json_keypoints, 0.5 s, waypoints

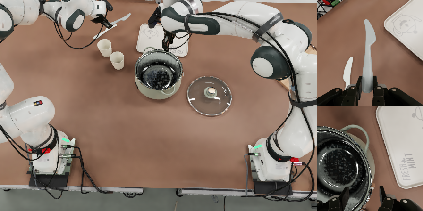R 486 -22 184, -9 3 -100, 92 -39 -9, 56. L 679 314 113, 35 -33 -88, -72 -69 -2, 22. Camera -297 24 1180, 41 0 -91, 3 -100 2
{"right": {"points": [496.8, -25.2, 303.4, 451.4, -7.4, 187.4, 521.1, -37.0, 180.5]}, "left": {"points": [637.6, 354.3, 218.2, 663.9, 299.8, 112.5, 694.4, 328.9, 113.5]}}

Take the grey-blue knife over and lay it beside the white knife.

{"right": {"points": [498.6, -23.7, 302.0, 453.3, -5.9, 185.9, 523.0, -35.2, 179.0]}, "left": {"points": [667.3, 473.8, 173.5, 701.9, 425.1, 69.0, 716.2, 439.5, 69.0]}}
